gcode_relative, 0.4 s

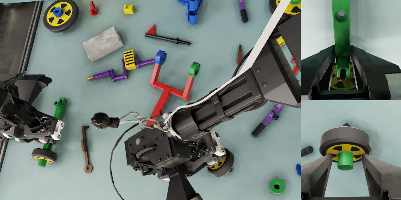R -127 -143 48, 12 -52 -85, -32 79 -53, 36. L -99 279 31, -16 1 -99, -2 -100 -1, 16. Camera -244 -205 707, 34 29 -89, 10 -96 -27

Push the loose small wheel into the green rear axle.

T1 G91 G1 X0.2 Y-2.5 Z-3.7 A0.0 B0.0 C0.0 S35.9
T2 G91 G1 X0.0 Y0.0 Z0.0 A0.0 B0.0 C0.0 S3.2
